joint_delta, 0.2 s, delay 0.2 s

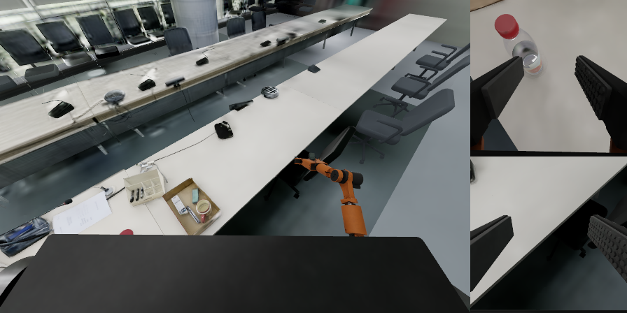R joints 112 -78 -85 -77 17 52 -8, 625 -396 297, 76 1 -65, -2 -100 -3, 73. L joints -37 -88 48 -118 -2 63 -71, -81 808 255, -7 55 -83, 99 10 -1, 54. Torso joints 240. Base. Camera 58 -1 1043, 61 0 -79, 1 -100 0

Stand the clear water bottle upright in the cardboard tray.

L519494467540475451497502 B500500500
